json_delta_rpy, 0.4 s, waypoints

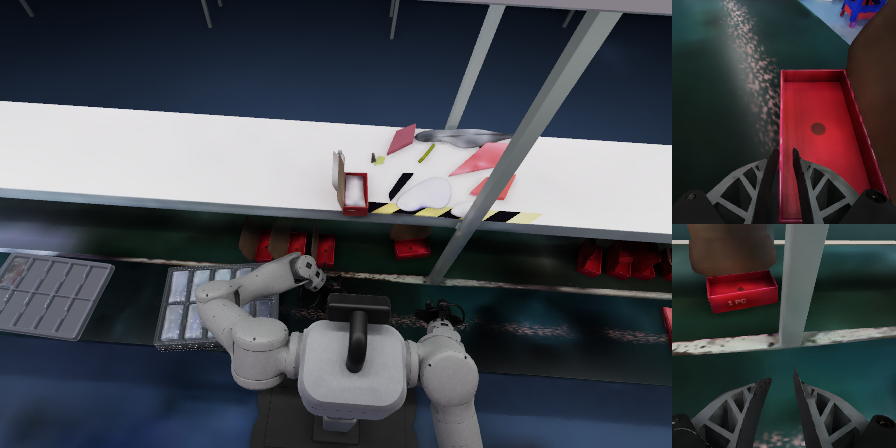R 299 -303 132, 78 -12 -62, -13 -99 4, 23. L 285 -8 48, -26 -71 -65, -94 34 0, 16. Camera -174 42 1321, 54 2 -84, 7 -100 2

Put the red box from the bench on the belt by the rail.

{"right": {"position": {"x": -0.2, "y": 0.1, "z": -0.2}, "rotation": {"roll": 0.1, "pitch": 0.0, "yaw": -0.1}, "grip": 0.29}, "left": {"position": {"x": 14.1, "y": 41.4, "z": 50.9}, "rotation": {"roll": -0.1, "pitch": 0.1, "yaw": 0.1}, "grip": 0.67}}
